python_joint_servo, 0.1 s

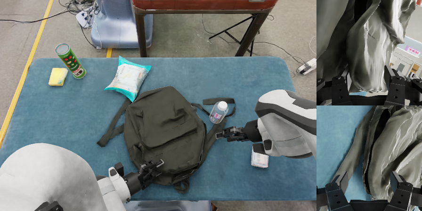R joints -10 -2 -9 -151 46 128 84, 382 -270 131, 4 59 -81, 5 81 59, 60. L joints -12 16 -9 -170 -143 109 26, 282 -8 62, 46 -80 -38, 54 -9 84, 45. Camera 207 -12 867, 40 0 -92, -3 -100 -1
right.servo_j([-0.181, -0.028, -0.152, -2.639, 0.800, 2.241, 1.462])
right.gripper.move(0.060)
left.servo_j([-0.213, 0.279, -0.159, -2.973, -2.496, 1.906, 0.457])
left.gripper.move(0.045)

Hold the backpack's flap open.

left.servo_j([-0.234, 0.111, -0.259, -3.022, -2.675, 2.040, 0.235])
